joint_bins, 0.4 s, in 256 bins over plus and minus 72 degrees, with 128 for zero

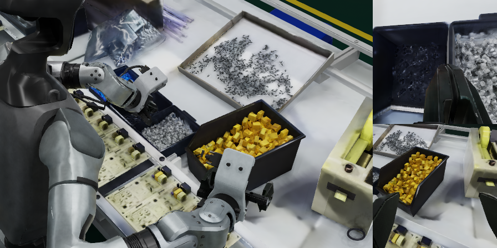R joints 30 -54 -39 -23 60 14 38, 239 -269 234, 86 42 -30, 43 -90 -4, 82. L joints -43 43 -40 -10 -86 40 67, 327 133 77, 65 13 -75, 0 -98 -18, 0. Camera -210 -664 889, 47 58 -67, 78 -63 0

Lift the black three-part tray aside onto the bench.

128 128 128 128 128 128 128 255 138 132 131 120 134 120 119 87
